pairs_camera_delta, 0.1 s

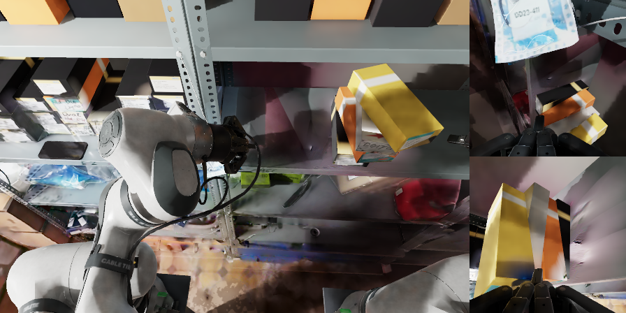R 561 -44 733, -58 -23 78, 64 46 62, 0. L 36 -24 681, 60 2 80, -1 -100 4, 0. Camera 806, -3 -56 -83

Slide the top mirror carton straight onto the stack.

R: position x=+3 y=-10 z=+8 rotation rx=+0.6 ry=-3.1 rz=+1.6 | L: position x=+36 y=-1 z=+4 rotation rx=+4.9 ry=+2.5 rz=+2.9 grip=-1
